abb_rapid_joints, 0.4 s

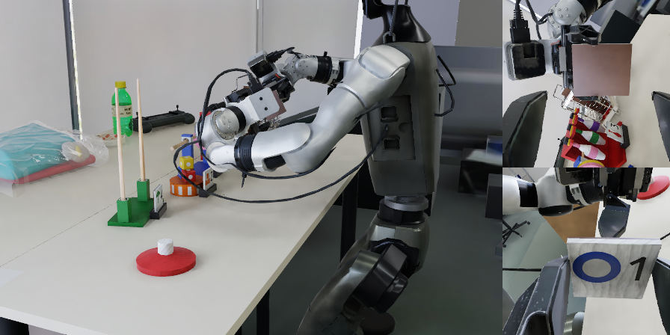R joints -54 -57 39 -1 78 40 59, 247 -7 187, -18 97 -16, 87 8 -49, 45. L joints -39 44 -29 28 -53 -71 -87, 244 68 186, -14 -99 6, -48 2 -88, 61. Camera -159 1178 400, 34 -90 -27, -93 -35 0
T_ROB_R: MoveAbsJ [-54.1,-56.9,38.5,-1.0,78.1,40.2,58.6], vmax, fine, tool0;
T_ROB_R: g_MoveTo 45.0;
T_ROB_L: MoveAbsJ [-38.7,44.1,-29.1,27.5,-52.6,-70.9,-86.6], vmax, fine, tool0;
T_ROB_L: g_MoveTo 61.2;

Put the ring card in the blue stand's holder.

T_ROB_R: MoveAbsJ [-45.0,-60.6,33.8,-11.1,83.0,37.2,41.2], vmax, fine, tool0;
T_ROB_R: g_MoveTo 34.2;
T_ROB_L: MoveAbsJ [-33.3,59.1,-32.7,16.4,-62.7,-72.4,-84.3], vmax, fine, tool0;
T_ROB_L: g_MoveTo 61.9;
